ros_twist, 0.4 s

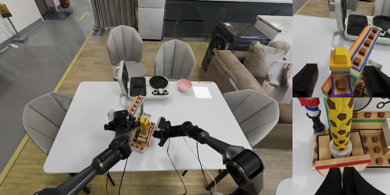R 338 -4 135, 28 67 -69, 92 -40 -1, 0. L 333 166 302, 89 10 -44, 12 -99 1, 53. Camera -74 79 875, 69 -4 -73, -3 -100 2

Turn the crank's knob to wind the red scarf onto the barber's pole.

right_twist: {linear: {x: -0.038, y: -0.020, z: -0.031}, angular: {x: -0.04, y: 0.00, z: -0.07}}
right_gripper: {position: 0.000}
left_twist: {linear: {x: 0.000, y: 0.000, z: 0.000}, angular: {x: 0.00, y: 0.00, z: 0.00}}
left_gripper: {position: 0.053}
